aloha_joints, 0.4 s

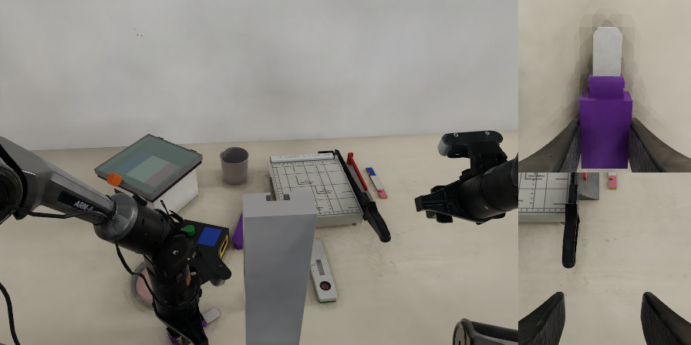R joints -19 46 -33 17 47 -28, 214 -323 160, 58 0 -81, 0 -100 0, 52. L joints -53 97 -36 0 33 8, 147 116 -20, -1 0 -100, -86 -52 1, 30. Camera -227 20 603, 78 -7 -62, -9 -100 0
[-0.922, 1.696, -0.635, 0.002, 0.579, 0.143, 0.31, -0.333, 0.804, -0.582, 0.299, 0.828, -0.486, 0.53]

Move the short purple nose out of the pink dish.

[-0.921, 1.691, -0.624, 0.004, 0.571, 0.149, 0.00, -0.333, 0.804, -0.582, 0.299, 0.828, -0.486, 0.53]
